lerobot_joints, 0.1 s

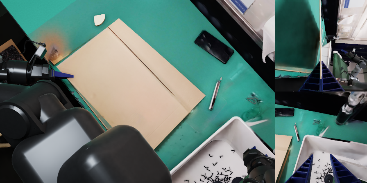R joints -29 -72 7 -128 -65 81 -57, 420 -271 275, 56 15 -82, 26 -97 0, 42. L joints 51 55 -7 -79 -3 -75 -27, 92 353 136, 78 -58 -23, 19 -14 97, 3. Camera 142 7 1149, 11 13 -98, 78 -63 0
{"right_j1.pos": -28.5, "right_j2.pos": -72.1, "right_j3.pos": 6.7, "right_j4.pos": -127.8, "right_j5.pos": -65.2, "right_j6.pos": 81.1, "right_j7.pos": -56.9, "right_grip.pos": 40, "left_j1.pos": 50.6, "left_j2.pos": 55.1, "left_j3.pos": -7.0, "left_j4.pos": -79.4, "left_j5.pos": -3.4, "left_j6.pos": -75.2, "left_j7.pos": -27.0, "left_grip.pos": 2}

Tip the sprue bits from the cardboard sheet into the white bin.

{"right_j1.pos": -28.5, "right_j2.pos": -72.1, "right_j3.pos": 6.7, "right_j4.pos": -127.8, "right_j5.pos": -65.2, "right_j6.pos": 81.1, "right_j7.pos": -56.9, "right_grip.pos": 40, "left_j1.pos": 47.3, "left_j2.pos": 53.2, "left_j3.pos": -9.7, "left_j4.pos": -75.6, "left_j5.pos": -5.6, "left_j6.pos": -72.3, "left_j7.pos": -26.4, "left_grip.pos": 2}
